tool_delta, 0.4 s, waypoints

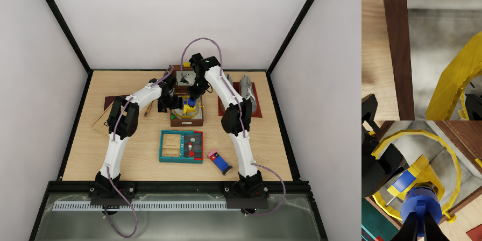R 70 810 610, -23 97 5, 68 12 73, 7. L -32 917 606, 31 95 9, 95 -31 0, 89. Camera 961, 1 86 50, 100 -1 0

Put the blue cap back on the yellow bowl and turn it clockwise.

R500500509497501500493 L500500500500500500501
